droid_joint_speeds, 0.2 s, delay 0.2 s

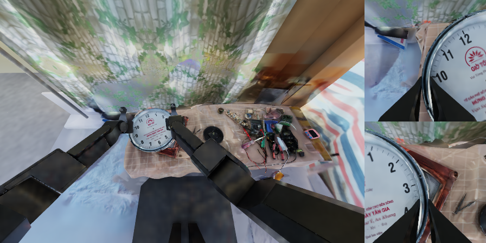R joints -21 -12 40 -56 -12 -31 53, 562 61 80, 42 7 -91, 16 -99 0, 17. L joints 14 -37 -38 76 48 21 -42, 541 331 79, 45 1 -89, 1 -100 -1, 17. Torso joints 123. Base. Camera 217 24 700, 51 -1 -86, 0 -100 1

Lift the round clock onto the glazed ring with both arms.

[-0.01, -0.02, -0.01, 0.11, -0.03, 0.02, -0.10, 1.00, 0.00, 0.03, -0.01, -0.09, 0.00, -0.04, 0.07, 1.00, 0.000, 0.000, 0.000, 0.00]
